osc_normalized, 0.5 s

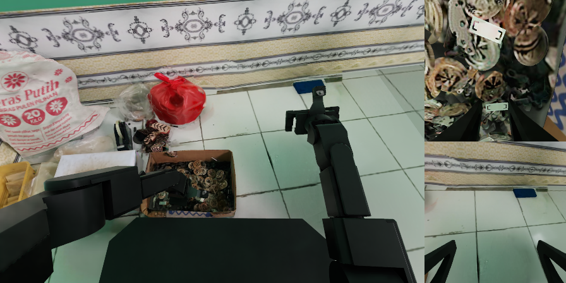R 611 -277 352, 85 -10 -52, -1 -99 17, 99. L 413 140 43, 0 -1 -100, -99 13 0, 32. Base. Camera 218 25 835, 50 0 -86, 1 -100 1

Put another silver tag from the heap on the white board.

[0.000, 0.000, 0.000, 0.000, 0.000, 0.000, -0.98, 0.009, -0.001, 0.001, -0.008, -0.009, 0.007, 0.55, 0.000, 0.000, 0.000]
